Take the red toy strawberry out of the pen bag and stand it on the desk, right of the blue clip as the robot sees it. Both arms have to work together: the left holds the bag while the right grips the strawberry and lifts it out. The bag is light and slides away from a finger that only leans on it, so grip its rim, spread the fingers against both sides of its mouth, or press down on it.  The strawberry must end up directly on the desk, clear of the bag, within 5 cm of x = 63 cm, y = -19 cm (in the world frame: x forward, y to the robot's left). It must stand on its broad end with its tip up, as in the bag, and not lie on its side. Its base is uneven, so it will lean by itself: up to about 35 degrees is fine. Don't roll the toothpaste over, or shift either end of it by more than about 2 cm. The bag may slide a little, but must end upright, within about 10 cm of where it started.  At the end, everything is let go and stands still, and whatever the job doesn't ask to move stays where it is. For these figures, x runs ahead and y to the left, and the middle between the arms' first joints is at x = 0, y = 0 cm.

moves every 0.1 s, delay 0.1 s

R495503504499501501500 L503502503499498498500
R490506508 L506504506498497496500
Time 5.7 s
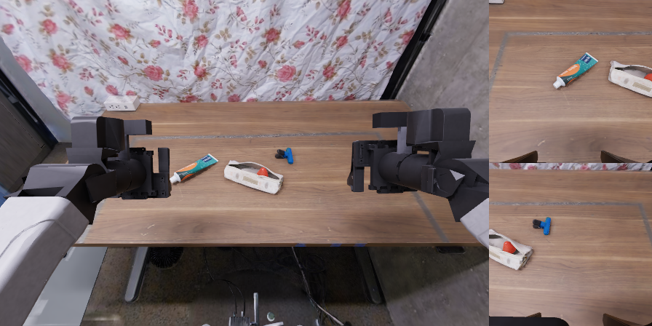C547 R570603331497566575600501503073 L448606328501569573600498501075

R481513517498502503500 L510507512496494493492
R474520525496504504500 L515512517493491490492
R476521525496505504500 L516516517492491490500
R476521526496506504494 L516519516490489489496
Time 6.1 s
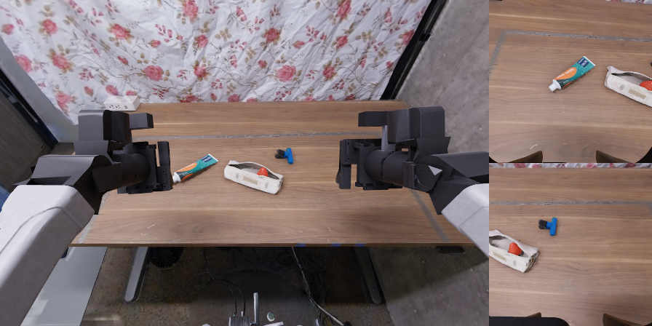C547 R562608336495569573600504504073 L452606333503570571599490506068

R476518526497507504494 L515519514490488488493
R474517529498508505500 L516518515490488488500
R472520531498508505500 L517520514489487487496
R472523530497508505500 L518521513488487487492
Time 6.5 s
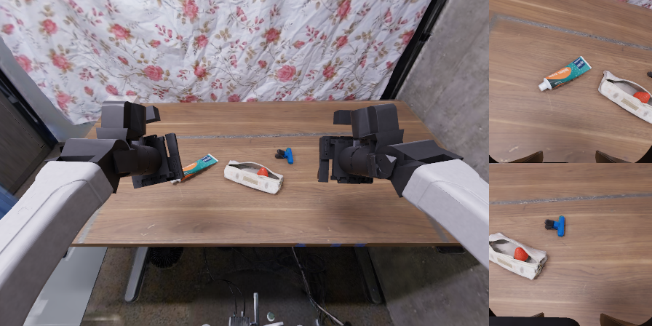C547 R553613344495571571600507500066 L457609339504574568597480516055

R472523529497508505500 L518522513487487487500
R471523529497507505496 L518522512487488487496
R471522529496507505500 L518523512487488487493
R471522529496507505500 L519523511487488487500
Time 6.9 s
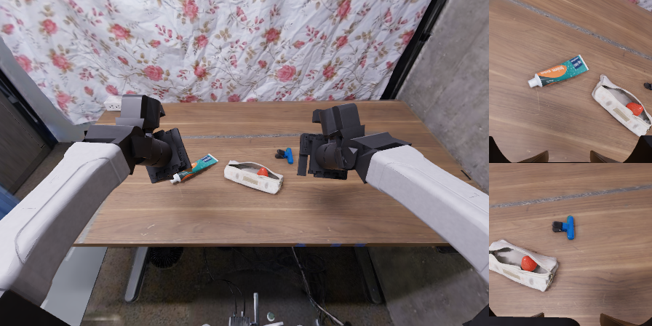C547 R544619353495573568599512495060 L461612346505578563591470529046

R470524529496507505500 L520523511487488486496
R470526526496507504500 L522523511487488486493
R471527525495507504500 L522522510487489486500
R471528526495507504496 L523523511486489485496
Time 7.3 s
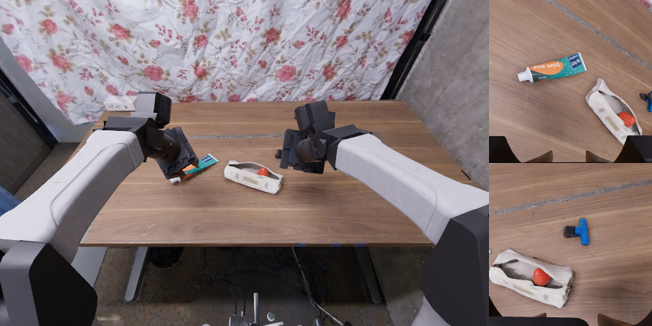C547 R534625362494574566598517491061 L466615352508581558583462541043

R471529525494507504500 L523523511486489485493
R473530522493507504500 L522523510486489485500
R474533518492506503500 L525525512485487484496
R476535516491506503500 L528527514484486482493
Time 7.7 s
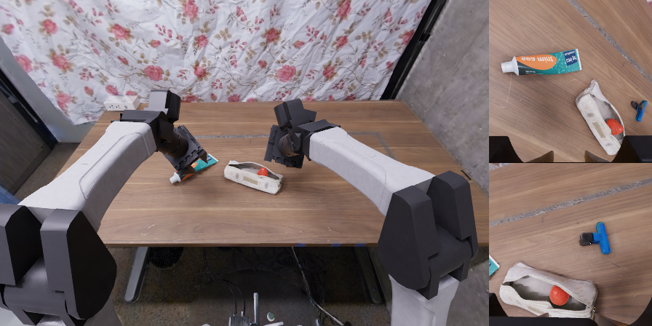C547 R523630372492575566596522486055 L471619358513584553572455553030

R484533509491505501500 L531528518483485481494
R491530502492504499500 L532530518482484480500
R498525495492503498500 L532530518482484479490
R501521494494502497500 L532530517481484479500
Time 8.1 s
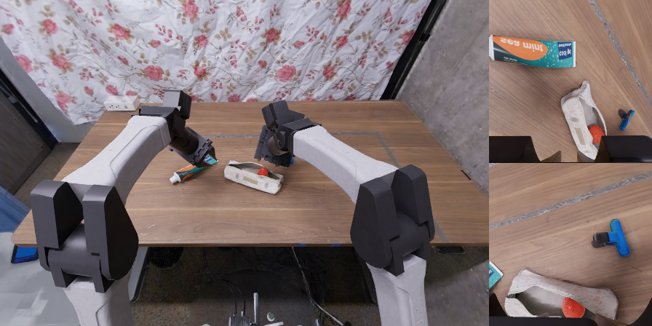C547 R519635376492577564596524483055 L479624367521585548555450567021

R501518495495502498500 L532529517481484479490
R501518495495502498500 L532529518481483479500
R501518495495501498500 L531528515482484480492
R501518495495501497500 L528527512483486482500
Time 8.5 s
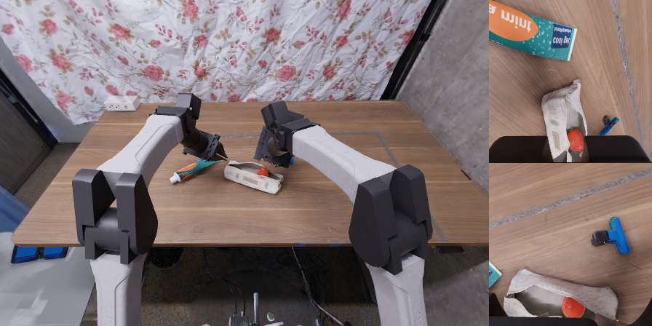C547 R519635376492577563595524482055 L488629376530585542534449579009

R501518495495501497500 L524525509484488484500
R501518495495501497500 L520523507485490487500
R501518495495501497500 L516522504487492489496
R501518495495501497500 L514522501488493491500
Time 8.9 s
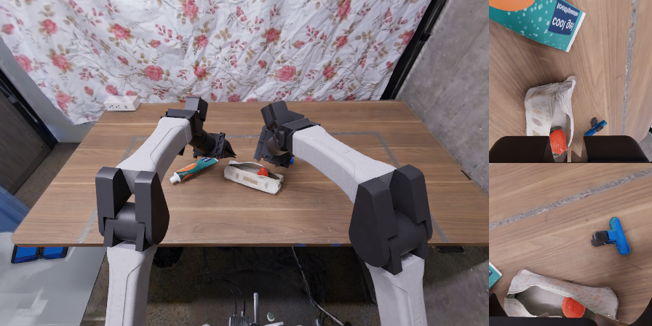C547 R519636376493577563595524482055 L493632382538584540517452586000

R501517495495501498500 L512522499488494492500
R502511495496501499500 L511521500490496494500
R502504498 L510522500491498496500
L510524498492499497500
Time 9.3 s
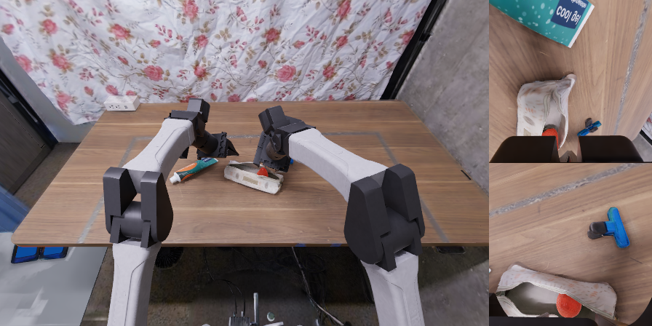C547 R519640375495580560596521480055 L495633384540583539511453588000

R501498501 L509524496492500498500
R501498501 L508524494492500499500
R501498501 L507523495492500499500
R501498501 L505522494493500499500
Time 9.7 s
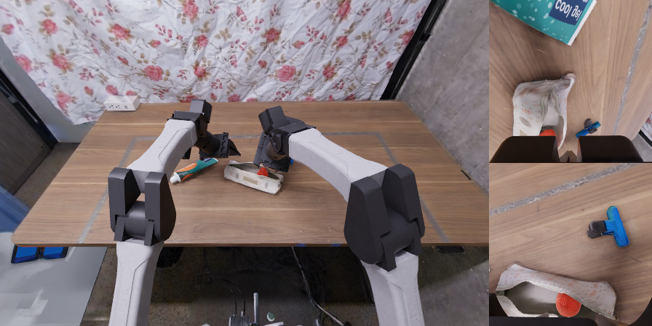C547 R519640374495580560596521480055 L496634384541583538511454588000

R501498501 L505521494493500499500
R501498501 L504521493493500499500
R501498501 L504521493493500499500
R501498501 L504521493493501499500
R500498501 L504521493493501499500
R500498501 L504521493493501500500
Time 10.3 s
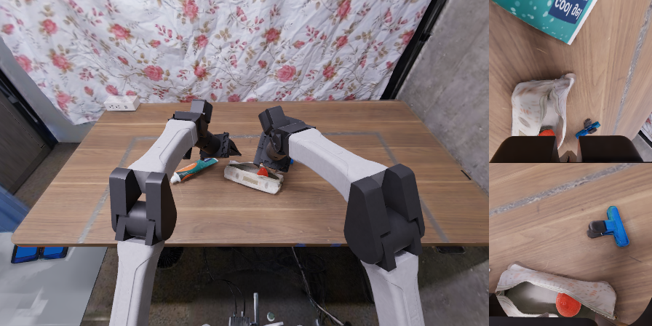C547 R519640374495580560596521480055 L496634384541583538510454588000

R500498500 L504521493493500500500
R500498501 L504521493493500500500
R500498500 L503521493493500500500
R500498501 L503521493493500500500
R499498500 L503521493493500500500
R500498500 L503521493493500500500
R500498501 L503521493493500500500
R500498501 L503521494493501500500
R500498500 L502518494494501500500
R499498500 L501510495496500500500
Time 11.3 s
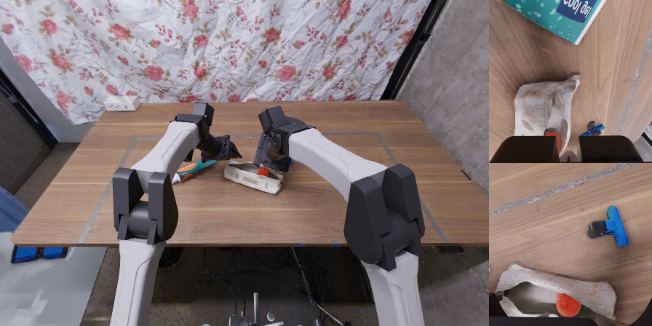C547 R519640374495580560596521480055 L497639383541585534511459591000

R500498500 L501500498
R500498501 L500496499
R500498501 L501496499
R500498501 L501496499
R500498500 L500496499
R500498500 L500496499
R500498500 L500496499
R500498500 L500496499
R500498500 L500496499
R499498500 L500495500
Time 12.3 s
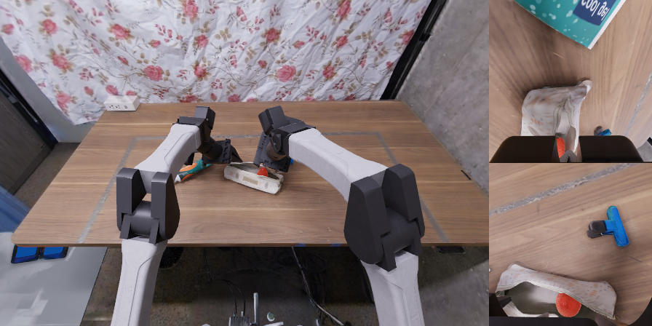C547 R519640374495580560596521480055 L497641383541585532511461591000

R499498500 L500494500
R500498500 L500493501
R500498501 L500493501
L502496500
R499498500 L504498500501501499500
L507504500500502499500
R500498500 L511507502500503499500
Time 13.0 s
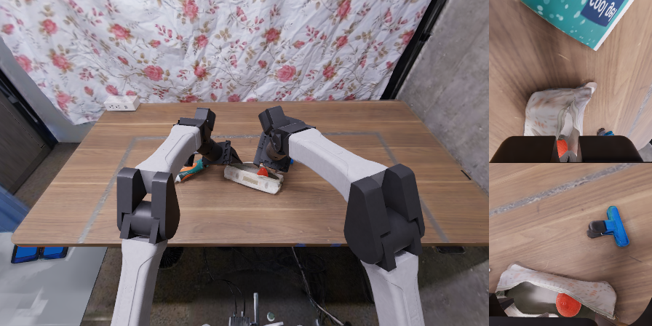C547 R519640374495580560596521480055 L498642382541586531511462592000

R500498501 L512512503
L511517503499502500500
R499498500 L508517502
L506514504
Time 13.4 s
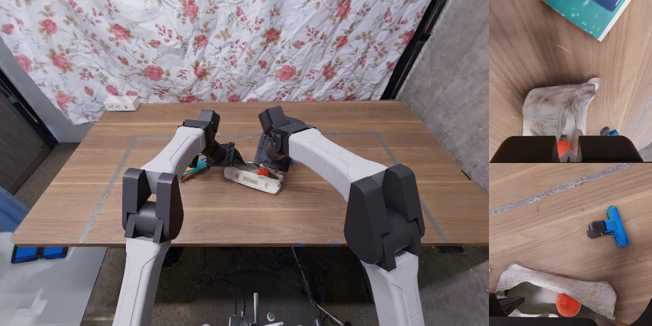C547 R519640374495580560596521480055 L501645381542586529513463592000

L504510506501501500500
R500498501 L504509508
L505510508
L504508507
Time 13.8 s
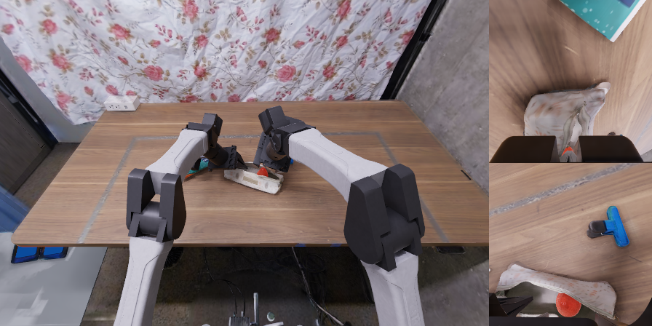C547 R519640374495580560596521480055 L502648381542587527513464592000

R499498500 L504507506501501500500
R499498500 L504507507
L503507506
L502506503
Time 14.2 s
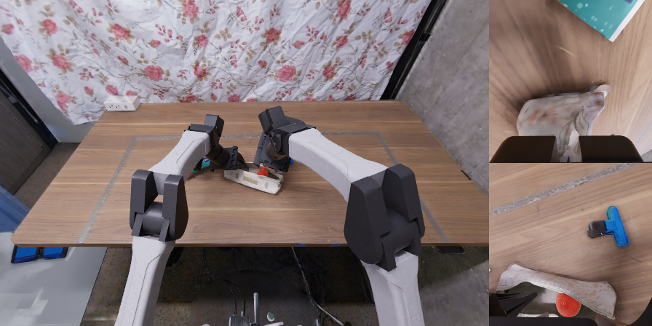C547 R519640374495580560596521480055 L503649383542586528514463592000

R500498501 L501505502
L501504502
L501504502
L501504502
L501504502
R499498500 L501504502
L501504502
L501504502
L500503501
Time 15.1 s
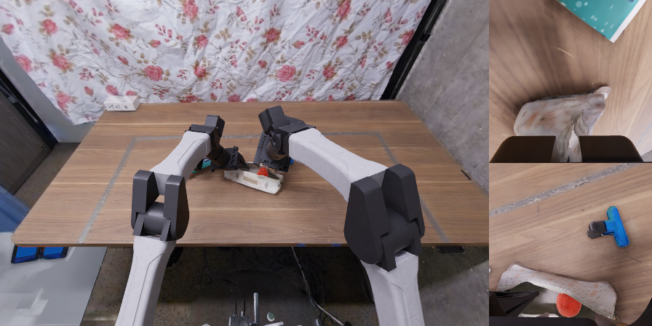C547 R519640375495580560596521480055 L503650383542586528514463592000

L500503501
L500503500
L500503500
L500503500
L500503500
L500503500
L500503500
L500503500
L500503500
L501504503
L502505505
L502506506501501500500
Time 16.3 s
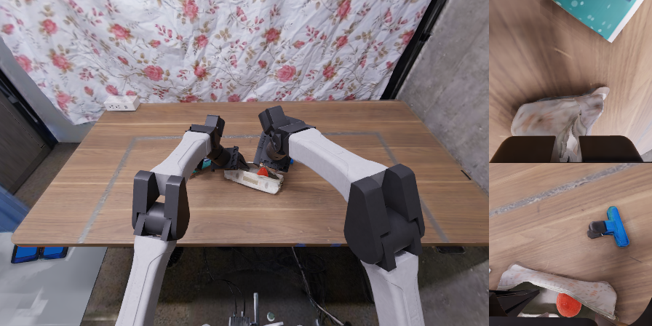C547 R519640375495580560596521480055 L504651385543586529514462591000

L501506503
L501504502501500500500
L501504504
L501505504
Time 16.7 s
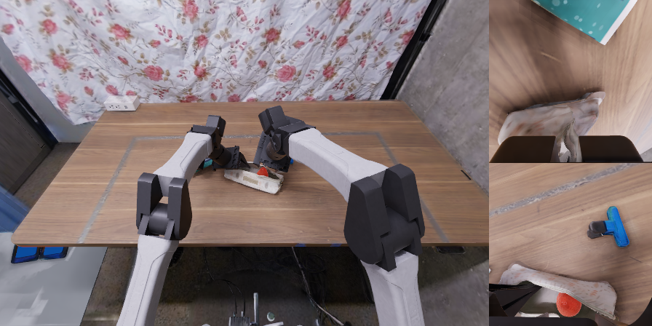C547 R519640375495580560596521480055 L504651386543585530514461591000

L501505504501500501500
L500505502
L499504501
L499505501500500501514
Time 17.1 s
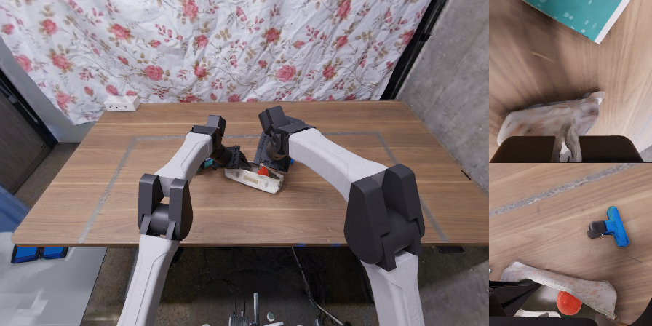C547 R519640375495580560596521480055 L505651387544585530514460591000

L499505501500500501511
L499505500500500501510
L497509497498500502500
L497508497498500503500
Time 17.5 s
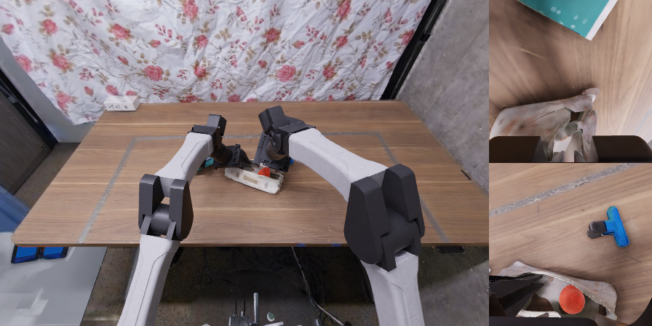C547 R519640375495580560596521480055 L505650387545584532514459590009

L497507497498500502500
L497507497498500502500
L497507497
L497506497498499502515
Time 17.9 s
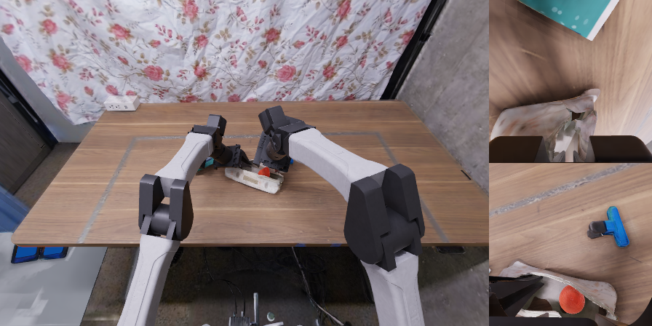C547 R519640375495580560596521480055 L505650388545584532514458590012

L497505497498499502515
L496505496498500502516
L496503496498500503511
L496503496498500503510
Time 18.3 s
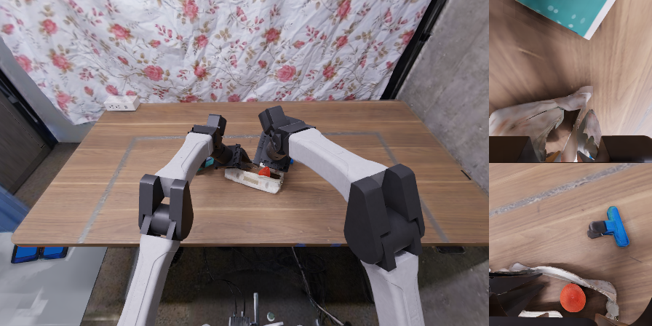C547 R519640375495580560596521480055 L506649388545583532513458590024

L495504495498499503507
L496506496498499503505
L496506496498499503505
L496506496498499503505
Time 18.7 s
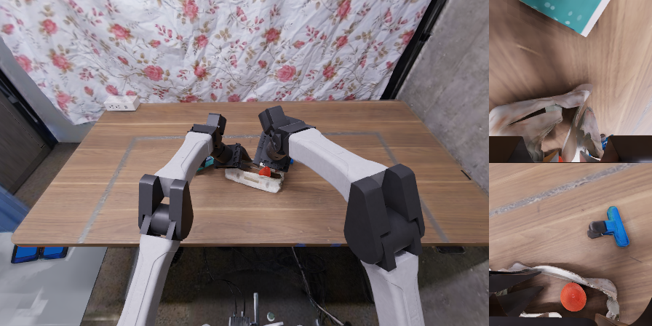C547 R519640375495580560596521480055 L506649388545583532513458590025

L496506496498499503505
L495506496498500503505
L496506496498500503505
L496506496498499503505
L496506496498499503505
L495506496498499503505
L496506496498500503505
L496506496498500503505
L496506496498499503505
L496506496498499503505
R501504503 L495506496498499503505
R501507505 L495506496498500503505
R501513508499501499500 L496506496498500503505
R500519512 L496506496498499503505
R499525513498501498500 L496505496498499503505
R500533512496501498500 L495506496498499503505
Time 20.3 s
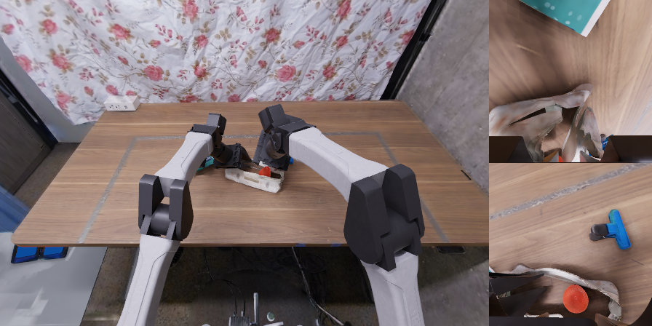C547 R518638377494579561595523481055 L506649388545583532513458590025

R501535508495501497500 L496506496498500503505
R502535506495501497500 L496506496498500503505
R502530506495501497500 L495506496498499503505
R502527506496501498500 L496505496498499503505
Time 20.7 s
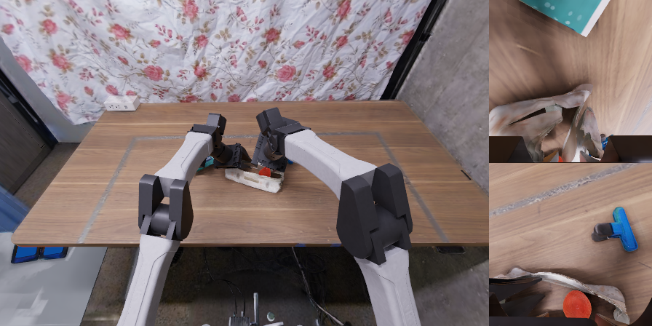C547 R517644378494580560596521480055 L506649388545583532513458590025

R502526506496501498500 L496506496498500503505
R503529503495500497500 L495506496498499503505
R502531504495500497500 L495506496498499503505
R503530503495500497500 L496506496498499503505
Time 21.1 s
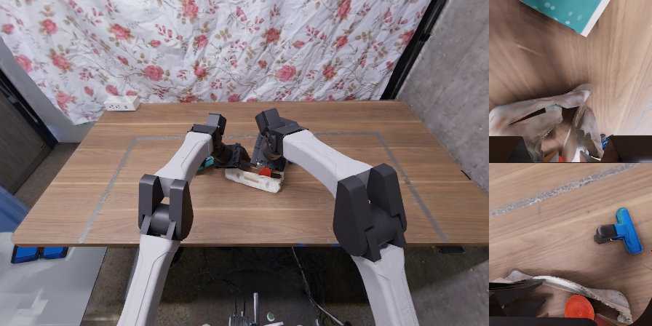C547 R516645380494580560596522480055 L506649388545583532513458590025

R503529501495500497500 L496506496498499503505
R503525500496500497500 L496506496498500503505
R504522501496500498500 L496506496498500503505
R504522501496501498500 L495506496498499503505
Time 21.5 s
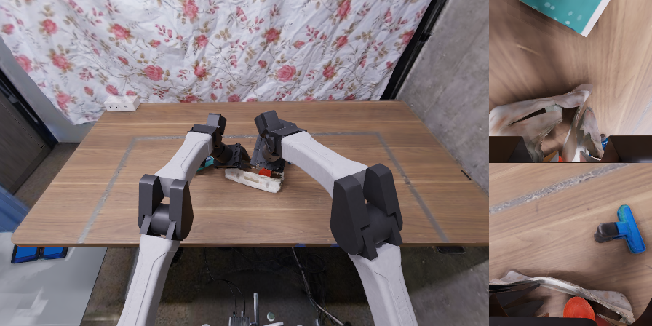C547 R516647380495581559596521480055 L506649388545583532513458590025

R503522501496500498500 L496506496498499503505
R503522501496500498500 L496506496498500503505
R503522501496500498500 L495506496498499503505
R504522501496501498500 L495506496498499503505
R504522501496501497500 L496506496498499503505
R504520500496500497500 L496506496498499503505
R504516500497501498500 L496506496498500503505
R504513499498501498500 L495506496498500503505
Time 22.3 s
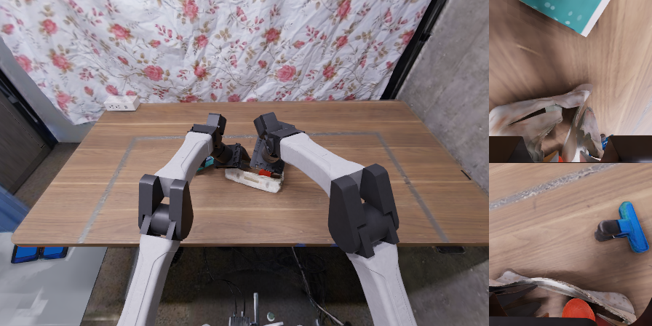C547 R516649380495581558596520480055 L506649388545583532513458590025

R504513499498500498500 L496506496498499503505
R504513499498501498500 L495506496498499503505
R504513499498501498500 L496506496498499503505
R504513499498501498500 L496506496498500503505
R504513499498501498500 L495506496498499503505
R504513499498500498500 L495506496498499503505
R504513499498501498500 L496506496498499503505
R504513499498500498500 L496506496498499503505
R504512499 L496506496498500503505
R505516499497501498500 L495506496498500503505
R506519499496501498500 L495506496498499503505
R507521499496501497500 L496506496498499503505
R507517499497501498500 L496506496498499503505
R506511500 L495506496498499503505
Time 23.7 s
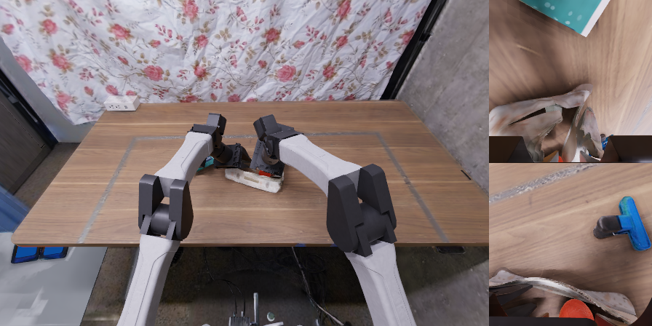C547 R517653380496583556596519479055 L506649388545583532513458590025

R505507500 L496506496498500503505
R505507500 L496506496498500503505
R503503500 L496506496498499503505
R502499500500500499500 L495506496498499503505
R502499500 L495506496498499503505
R502499500 L496506496498500503505
R502499500 L495506496498499503505
R502499500 L496506496498499503505
R502499500 L496506496498499503505
R502499500 L495506496498499503505
R502499500 L495506496498500503505
R502499500 L496506496498500503505
R502499500 L496506496498499503505
R502499500 L495506496498499503505
R502499500 L495506496498499503505
R502499500 L495506496498499503505
R502499500 L496506496498499503505
R502499500500500499465 L496506496498499503505
R502499500500500500465 L496506496498500503505
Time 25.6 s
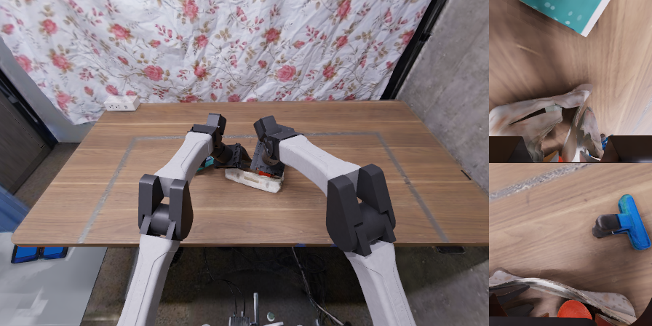C547 R517653380496583556596519479044 L506649388545583532513458590025

R502499500500500500476 L496505495498500503505
R501499500500500500483 L496505495498500503505
R501499500500500500483 L496505495498500503505
R502499500500500500483 L496505495498500503505
R500494501501500500490 L496505495498500503505
R499489501502500501490 L496505495498500503505
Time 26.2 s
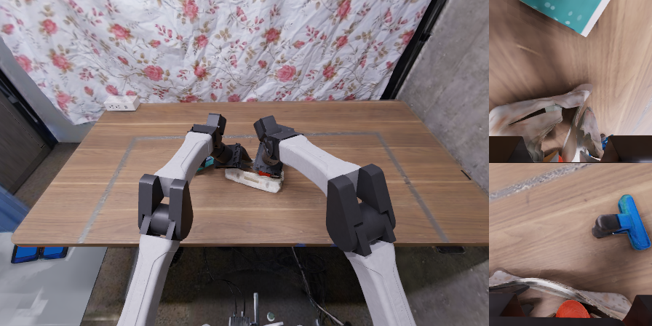C547 R517653380496583556596519479037 L506649388546583532513458590025

R499480502504500502490 L497505496498500502505
R499470503505500502490 L497505496498500502505
R498459504507500503490 L497505496498500502505
R498449504509500504490 L497505496498500502505
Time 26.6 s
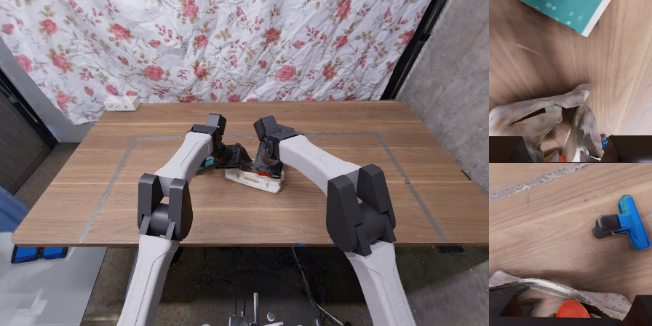C547 R517652380496582556596519479037 L505649388545583532513458590025

R498441505511500505490 L497505496498500502505
R498438505512500505490 L497505496498500502505
R498445504511500504490 L497505496498500502505
R499454502509500504490 L497505497498500502505
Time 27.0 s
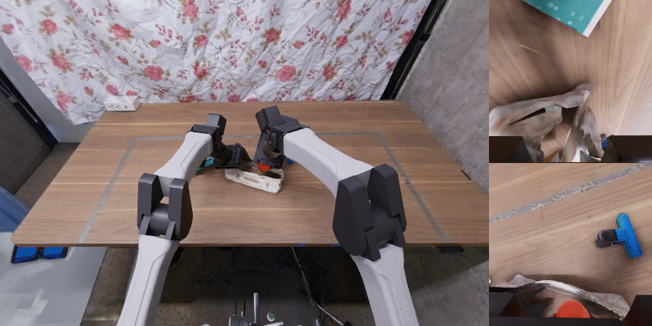C547 R516639381493578563595524481037 L505649387545583532513458590025

R499466502507500503490 L497505497498500502505
R499473501505500502490 L497505497498500502505
R500477501505500502490 L497505497498500502505
R499479501504500502490 L497505497498500502505
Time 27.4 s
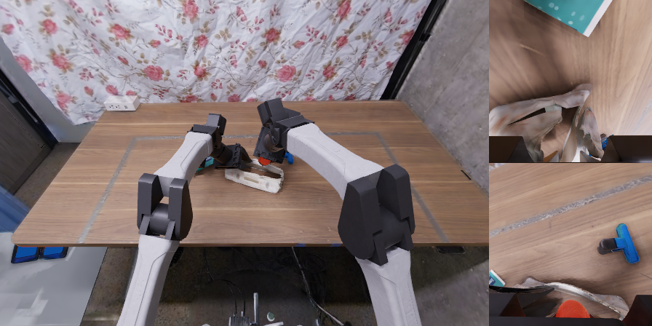C547 R516635381492576565595525481037 L505649387545583532513458590026

R499479501504500502490 L497504497
R499479501504500502490 L497504497498500502505
R499479501504500502490 L498504498
R499479501504500502490 L498504499
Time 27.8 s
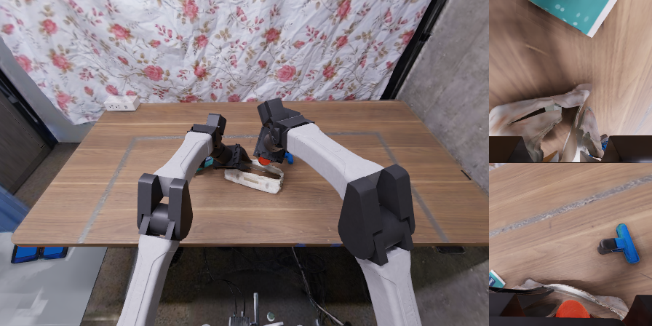C547 R516635381492576565595526481037 L505649386544584531514460591026

R499480501504500502490 L499503500
R499484501503500501490 L500503501
R500491501 L500503501
L500503501
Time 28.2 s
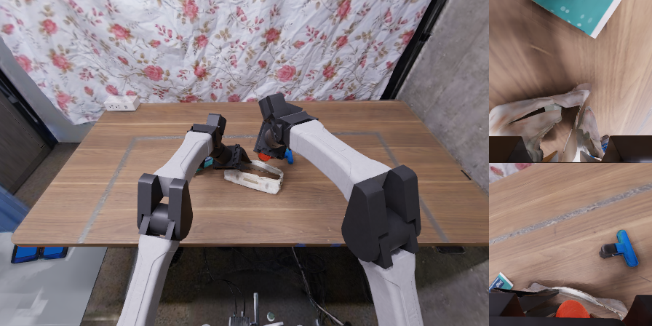C547 R516629381491573568594528482037 L505649386544585530514460591026

R500502499 L500503502
R500503499 L500503502
R500503499 L500503502
R500503499 L500503502
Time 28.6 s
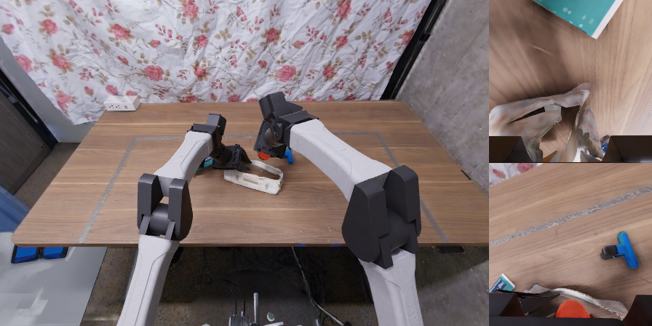C547 R516629381491573568594528482037 L505649386543585530514461591026

R500503499 L501503502
R500502499 L500503502
R500502499 L501503502
R500503499 L501503503
R500502500 L501503503
R506504501 L501500502501500499496
R511505503499499499490 L501498502
R525507508499498498490 L500494501502500499484
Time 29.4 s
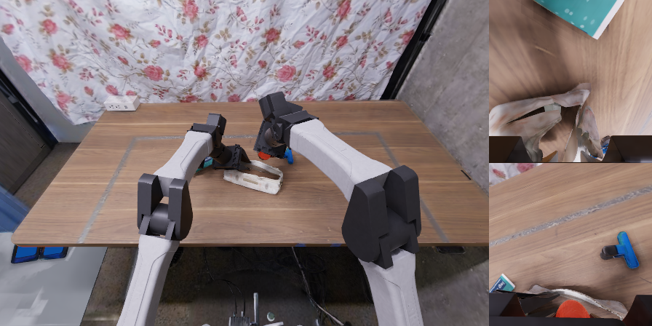C547 R516629382491573568594528482037 L504650385542586529515462591019

R537510512498497498490 L501486502503500498491
R532510510498497498490 L501485503503500498494
R533512510498496498490 L503476503504500497496
R530515510498494497490 L503469504506500496492
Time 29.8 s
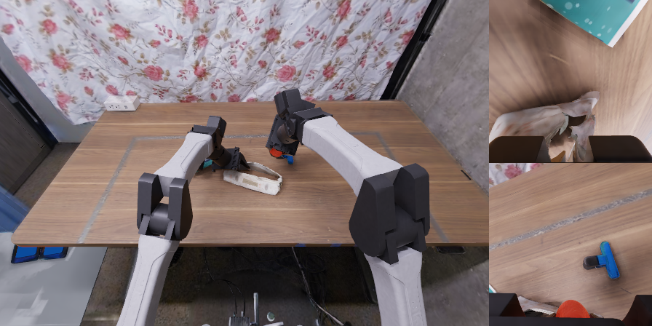C547 R529630386494574568595526480037 L503653384540588527515464592000

R531517511497493497490 L504464505507500496500
R535520513497493497490 L505453506510501495500
R539524516496493497490 L505444507512501494500
R537528516496493497490 L505437508513501494500
